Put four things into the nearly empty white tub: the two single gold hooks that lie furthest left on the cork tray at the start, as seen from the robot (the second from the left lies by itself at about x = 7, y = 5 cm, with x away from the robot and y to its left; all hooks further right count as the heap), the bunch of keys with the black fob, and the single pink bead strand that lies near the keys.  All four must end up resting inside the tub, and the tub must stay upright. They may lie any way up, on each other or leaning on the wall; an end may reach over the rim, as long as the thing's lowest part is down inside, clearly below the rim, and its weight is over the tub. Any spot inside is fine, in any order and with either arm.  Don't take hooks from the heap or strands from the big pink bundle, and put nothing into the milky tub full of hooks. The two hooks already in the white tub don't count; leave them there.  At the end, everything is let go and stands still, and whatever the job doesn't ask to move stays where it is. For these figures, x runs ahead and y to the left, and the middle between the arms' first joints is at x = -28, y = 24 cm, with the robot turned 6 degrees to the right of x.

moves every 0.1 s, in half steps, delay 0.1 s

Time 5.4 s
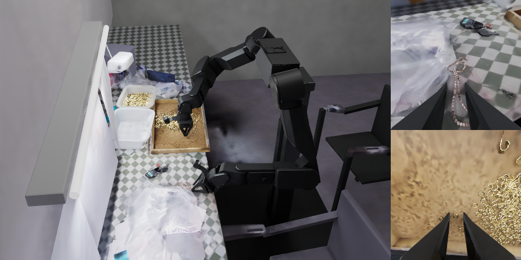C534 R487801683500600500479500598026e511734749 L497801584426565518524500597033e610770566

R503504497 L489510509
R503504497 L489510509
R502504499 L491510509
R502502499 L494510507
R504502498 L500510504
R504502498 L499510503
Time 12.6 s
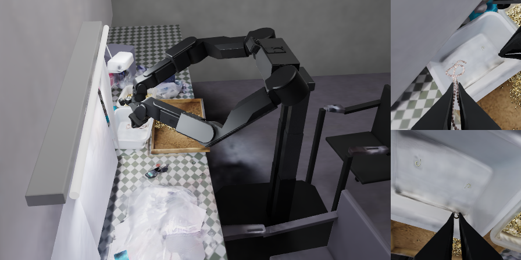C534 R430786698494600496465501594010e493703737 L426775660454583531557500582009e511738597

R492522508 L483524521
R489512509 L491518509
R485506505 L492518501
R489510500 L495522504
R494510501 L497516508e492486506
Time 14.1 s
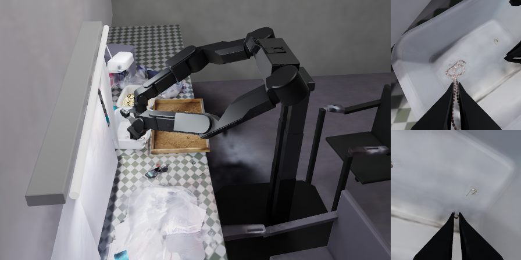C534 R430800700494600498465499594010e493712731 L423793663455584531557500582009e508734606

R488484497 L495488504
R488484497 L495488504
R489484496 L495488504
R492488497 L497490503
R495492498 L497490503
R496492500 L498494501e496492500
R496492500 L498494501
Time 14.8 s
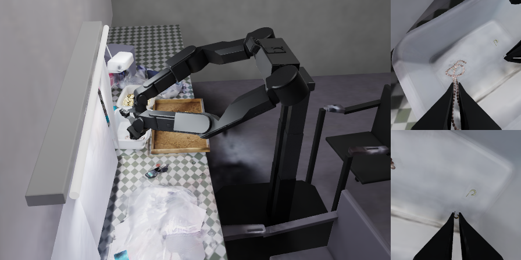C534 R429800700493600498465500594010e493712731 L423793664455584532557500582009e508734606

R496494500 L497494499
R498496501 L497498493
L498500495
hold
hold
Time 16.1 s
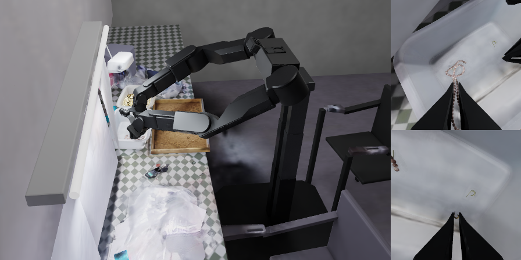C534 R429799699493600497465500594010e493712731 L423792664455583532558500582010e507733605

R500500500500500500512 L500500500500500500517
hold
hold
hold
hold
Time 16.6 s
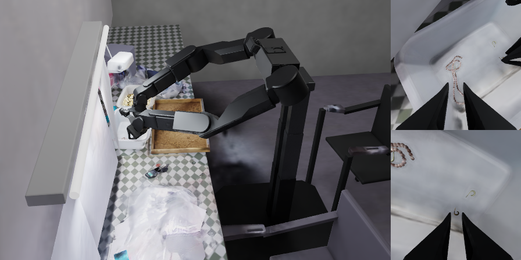C534 R429799699493600497465500594022e493711732 L423792664455583532558500582028e507733605

R500476500 L502490499499502498500
R502452499500498500500 L502478499
R500434500498496501500 L500444496498506501500
R500434504498496501500 L499418494498510501500
R508440503 L499416487498520501500
R515444495499496498500 L504432479496528500500
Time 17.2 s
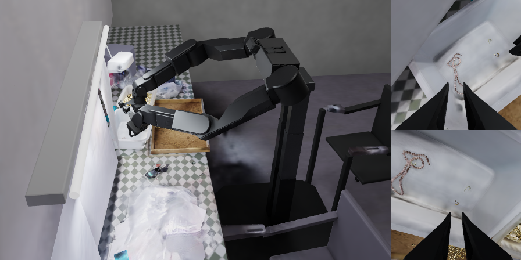C534 R429787699493600498463500593022e493705736 L425784662460586531562500578028e507731600

R525452491499490498500 L508464464491530500500
R532460488499486498500 L511484456490532498500
R543476488501484497500 L515494454488532497500
R547488488503482497500 L514496452487530495500
R554496484503478497500 L514502448487530495500
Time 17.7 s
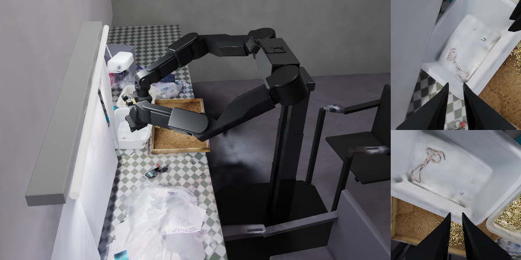C534 R435776696494600497454500589022e495699743 L429776655473589536584504555028e504725592

R559502485503478497500 L511506440484528494500
R562506488504478494500 L512506438484528494500
R562506488504478494500 L510502443487528495500
R562504486505480496500 L511502442487528495500
R562502488505480496500 L512506440484528494500
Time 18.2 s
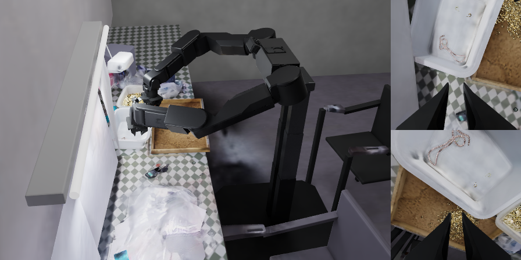C534 R448775691497600497439500579022e497698747 L434775645487593533597504525028e502716588

R562504488503478497500 L510506439482528495500
R560504488503478497500 L511506440484528494500
R561508490505480496500 L511506447484528494500
R560510488505478496500 L514508452484528494500
R562516486502478495500e497488499 L516510462488532497500
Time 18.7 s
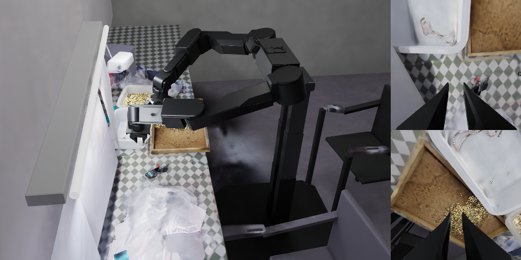C534 R461774686498600499426500567022e498697749 L438776631499597525600502496028e499706589

R561520490503480497500e497488497 L516510467492534497500
R560522493505480496500 L519514463493536499500
R560528488502480495500 L519514465492538501500
R557534490503480497500 L522518471496542502500
R560538488503478497500 L522524455496540500500e500478489
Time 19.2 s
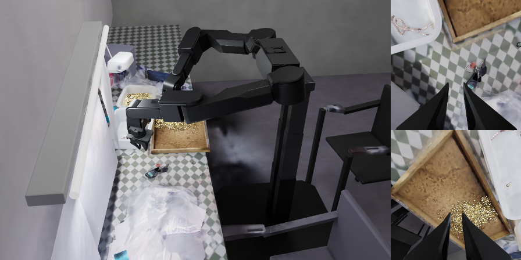C534 R472776682498600500415499553022e498696749 L443779622508597521594500466028e498698592

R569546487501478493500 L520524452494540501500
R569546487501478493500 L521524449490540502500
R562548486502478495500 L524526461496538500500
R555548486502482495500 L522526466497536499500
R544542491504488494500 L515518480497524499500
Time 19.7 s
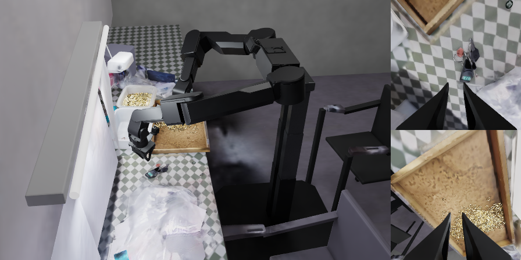C534 R483784679497600499408498538022e497699747 L447785612513598517578501437028e498695589

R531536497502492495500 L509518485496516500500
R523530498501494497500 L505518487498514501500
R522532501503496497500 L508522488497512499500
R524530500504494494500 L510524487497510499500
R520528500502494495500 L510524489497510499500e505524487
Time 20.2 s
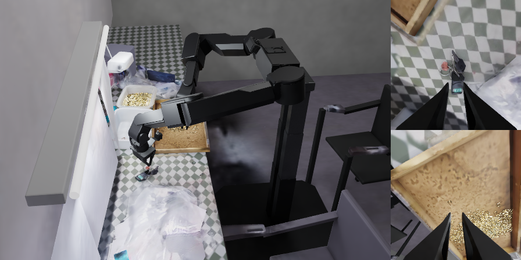C534 R487789677498600500406498533022e497702745 L447788609514598514569501428028e498696588

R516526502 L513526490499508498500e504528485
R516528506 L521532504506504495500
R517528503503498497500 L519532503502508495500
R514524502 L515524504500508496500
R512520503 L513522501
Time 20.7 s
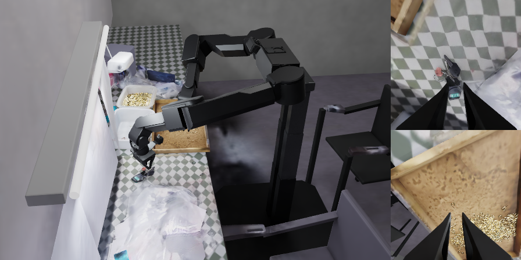C534 R489791676498600499405499530022e497704745 L448791606514598513564501423028e499698586

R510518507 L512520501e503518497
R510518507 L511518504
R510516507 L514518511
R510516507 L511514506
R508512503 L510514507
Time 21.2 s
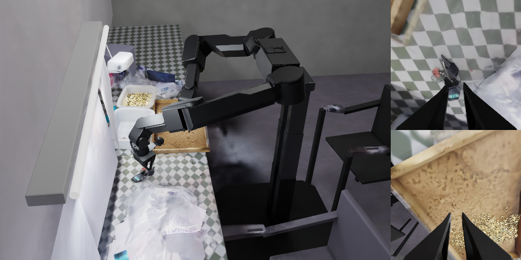C534 R489792676499600499405499530022e497704744 L448792605515598511563500422028e499699586

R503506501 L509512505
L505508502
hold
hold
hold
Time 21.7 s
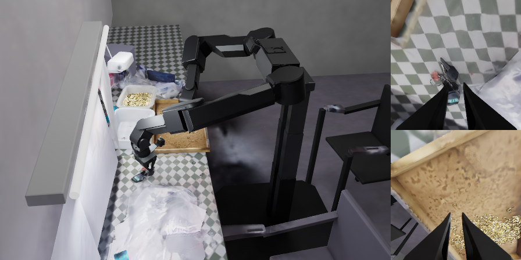C534 R490793677500600500405500530022e497705744 L449793606516598512563500422028e499700585

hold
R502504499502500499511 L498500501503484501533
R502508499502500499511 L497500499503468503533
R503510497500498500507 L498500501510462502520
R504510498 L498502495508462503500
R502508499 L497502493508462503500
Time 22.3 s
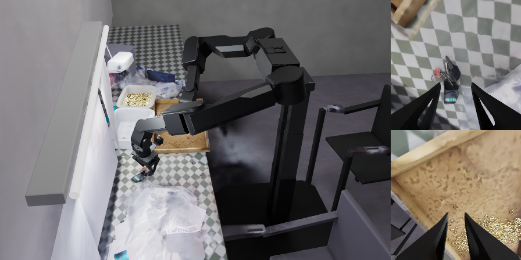C534 R490795677500600500405500530032e496706743 L449793606510598516577502436060e500702582

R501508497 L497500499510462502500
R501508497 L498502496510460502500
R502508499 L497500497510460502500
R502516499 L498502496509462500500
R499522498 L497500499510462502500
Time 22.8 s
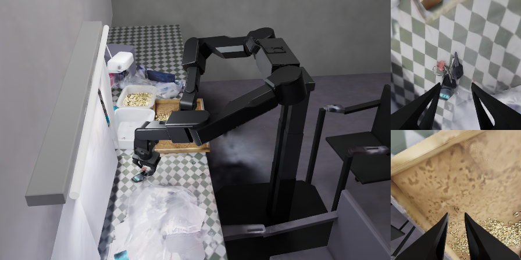C534 R491797676500600500404500529032e496707742 L448794606501597522594507466060e505709572

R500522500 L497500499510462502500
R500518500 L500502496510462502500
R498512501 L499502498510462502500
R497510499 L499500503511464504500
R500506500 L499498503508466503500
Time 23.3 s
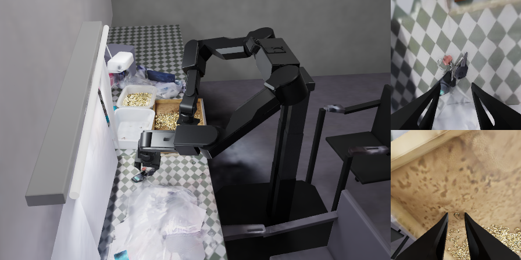C534 R491801676500600500405500530032e496710741 L447794605490596526599510500060e513721563

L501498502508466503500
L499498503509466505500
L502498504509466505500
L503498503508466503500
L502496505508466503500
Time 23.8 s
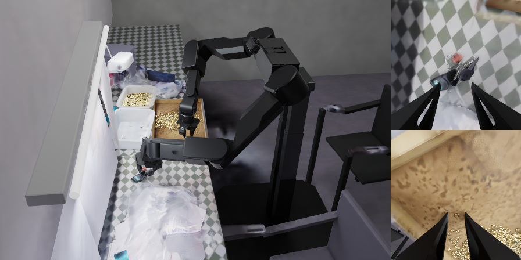C534 R491801676500600500405500530032e496710741 L446795604478594525593513533060e521732558

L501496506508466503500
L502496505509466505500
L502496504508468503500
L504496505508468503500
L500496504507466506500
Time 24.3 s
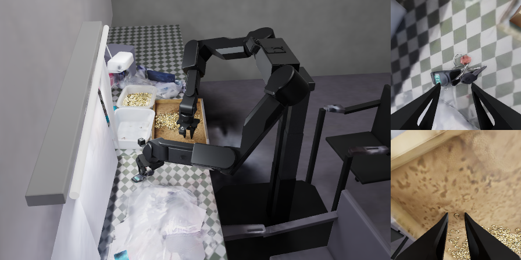C534 R491801676500600500405500530032e496710741 L445795604468593520577514563060e528740557

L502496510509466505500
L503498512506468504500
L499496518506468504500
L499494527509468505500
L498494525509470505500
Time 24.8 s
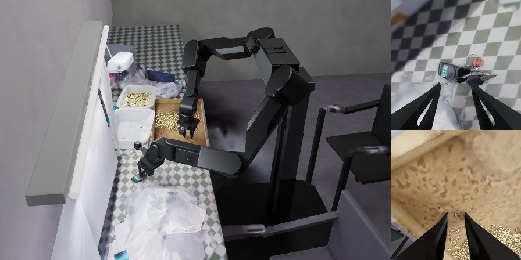C534 R491801676500600500405500530032e496710741 L445795601459591510550513585060e534748559

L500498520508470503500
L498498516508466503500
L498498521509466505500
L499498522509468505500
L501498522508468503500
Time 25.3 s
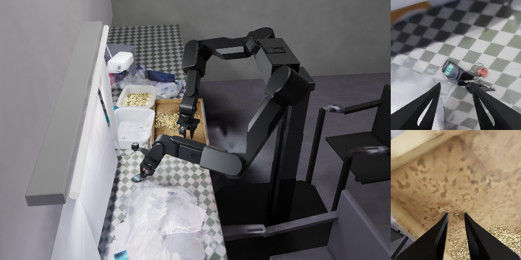C534 R491801676500600500405500530032e496710741 L444795601454589500520511598060e536754565

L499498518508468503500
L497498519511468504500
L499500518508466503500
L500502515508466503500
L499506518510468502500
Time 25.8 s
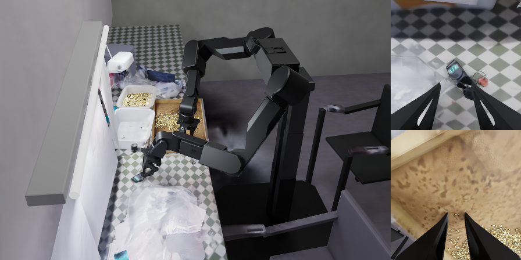C534 R491801676500600500405500530032e496710741 L444793601452587489487506599060e536759574

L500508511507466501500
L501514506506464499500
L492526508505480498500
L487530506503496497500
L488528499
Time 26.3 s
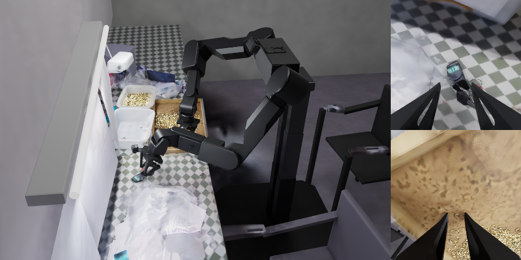C534 R491801676500600500405500530032e496710741 L443795602452586481464500593060e534761583

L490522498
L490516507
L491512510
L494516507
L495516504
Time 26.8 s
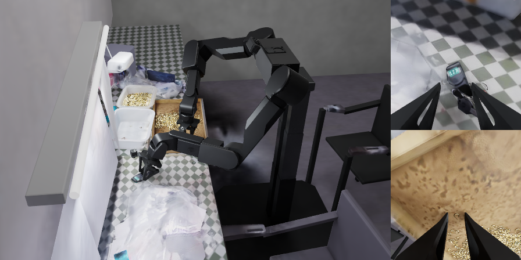C534 R491801676500600500405500530032e496710741 L442799601453586481463501593060e534761584

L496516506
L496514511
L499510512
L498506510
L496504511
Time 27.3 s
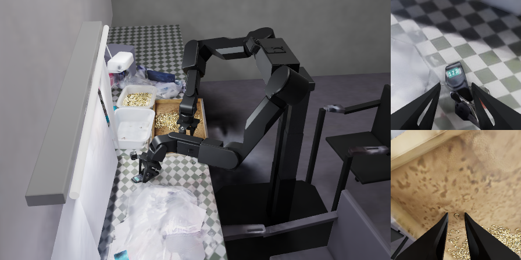C534 R491801676500600500405500530032e496710741 L441801600453586480463501593060e534761584

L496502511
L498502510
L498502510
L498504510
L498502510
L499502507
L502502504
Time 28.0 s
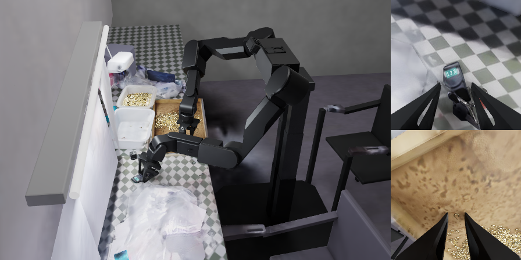C534 R491801676500600500405500530032e496710741 L441802601454586481463500593060e534761585

L501502502
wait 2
R500504500500500500469 L500502500499500498460
R500504500500500500469 L500502500499500498460
R501504502500500500482 L501500493498498501460
R503498501500500500492 L498494490497500503462
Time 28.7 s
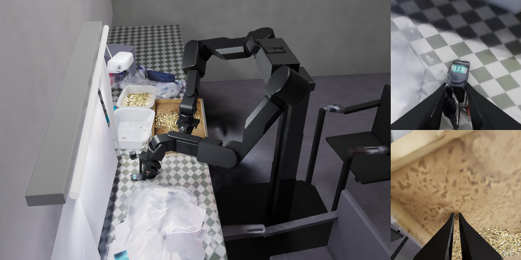C534 R491801676500600500404500530010e496710741 L441802602455587482463500593039e533761585

R501498502502500499492 L500494491498500501462
R503498501500500500492 L500494491498500501462
L500494491
L500494491
L499494492
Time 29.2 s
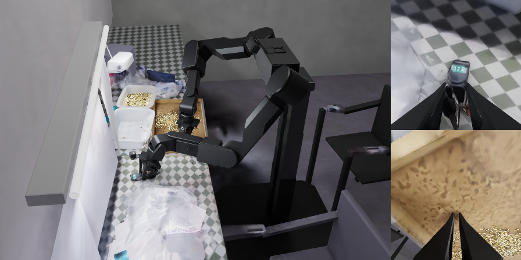C534 R491801676500600500405500530010e496710741 L441802602455587482463500593039e533761585

L500494491
L499494492
L499494494
L501498493
L499498494
L499498494
L499498494
L498498496
hold
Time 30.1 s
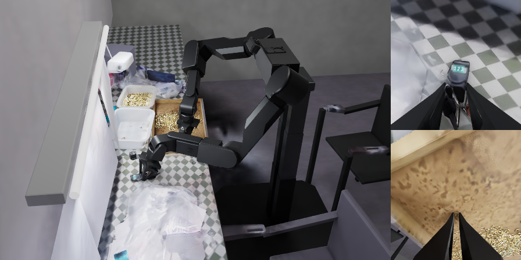C534 R491801676500600500405500530010e496710741 L441801601455587481463501593039e533761584

hold
hold
R486460502500508500492 L496454511500514500490
R473420503500516500492 L494408520500526500490
R445400500496524502492 L479376527500534509490
R412396495494528507492 L465360533501536513490
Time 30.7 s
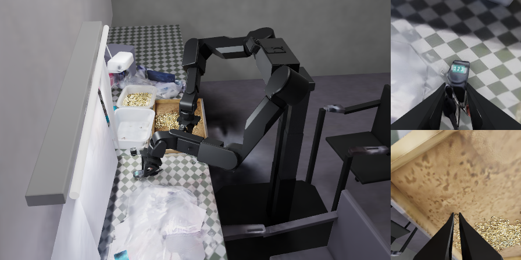C534 R491795678503600503407502536010e496707743 L443795604457589487474502597039e533759581

R412428500495526504492 L464384547502532510490
R411456507497528503492 L468418551501530508490
R415470512497528503492 L478448549502526504490
R413468506498526505492 L479452551502524504490
R410464505498526505492 L476446559503528503490
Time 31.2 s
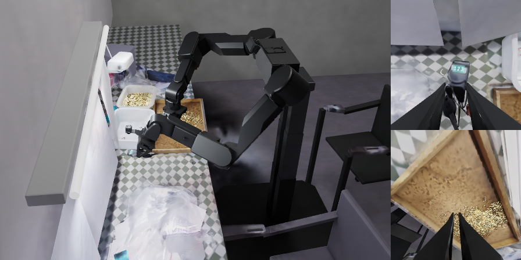C534 R474783679502600501416501554010e496700744 L438777613452588498500502600039e526752577

R412464500497524503492 L473446558503526503490e458456504
R414464499495524504492 L470454566502524505490e459458512
R413464502495526504492 L468464567499526507490
R417466504497526503492 L474478564503522503490
R420470512496524506492 L473486571503520507490
